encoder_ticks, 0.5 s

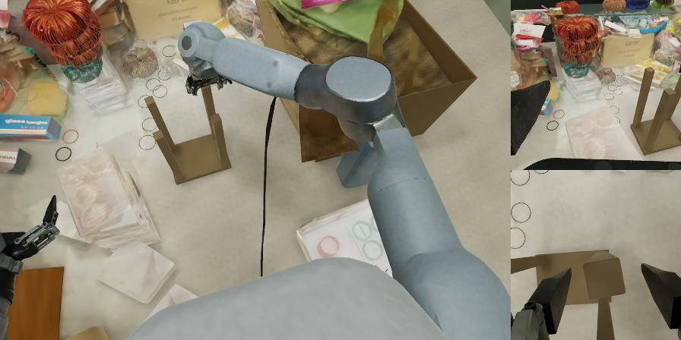R joints 20 82 -73 45 142 -41 48, 707 -49 300, 30 1 -95, 1 -100 0, 63. L joints 100 -63 -74 -135 -40 34 25, 417 337 536, 94 -24 -26, -25 -97 1, 101. Camera 90 0 1186, 36 -11 -93, -30 -96 0
2278,2981,1213,2561,3667,1583,2597,63,3189,1326,1205,512,1594,2439,2332,101

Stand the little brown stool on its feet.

2278,3004,1158,2523,3680,1588,2553,62,3189,1326,1205,512,1594,2439,2332,101
